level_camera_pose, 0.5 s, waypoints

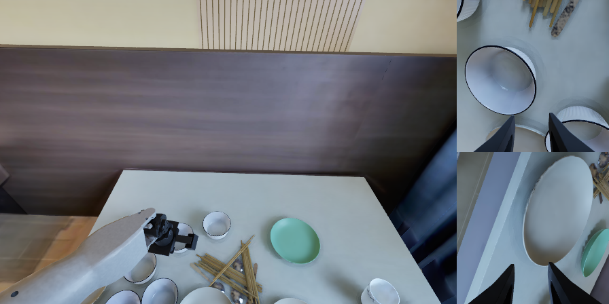R 277 775 38, -30 76 58, -35 -65 67, 30. L -186 738 383, 4 97 24, -17 25 -95, 30. Base. Head 0 40. Camera 867, 1 65 76, 100 -1 0
R569694259470576558465435567030 L454684346504597524483525405030 B500500500 E500500

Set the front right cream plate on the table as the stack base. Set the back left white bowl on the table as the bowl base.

R569694260470576558465435567029 L454684346505597525484526405031 B505500500
